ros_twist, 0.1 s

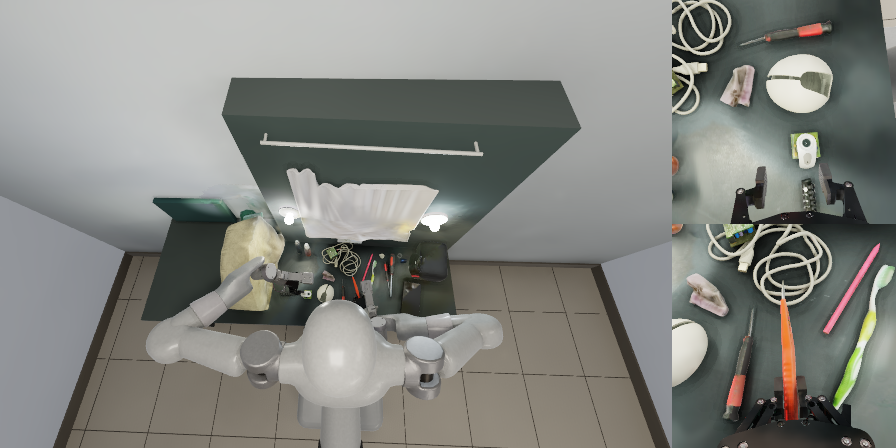R 258 -70 67, 62 25 -74, 27 -96 -9, 11. L 288 188 116, 1 -45 -89, -100 2 -2, 49. Camera 40 7 1332, 41 3 -91, 4 -100 -1

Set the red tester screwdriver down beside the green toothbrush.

right_twist: {linear: {x: -0.032, y: -0.029, z: -0.052}, angular: {x: 0.04, y: 0.03, z: -0.64}}
right_gripper: {position: 0.000}
left_twist: {linear: {x: -0.039, y: 0.067, z: -0.008}, angular: {x: 0.35, y: 0.04, z: 0.14}}
left_gripper: {position: 0.050}
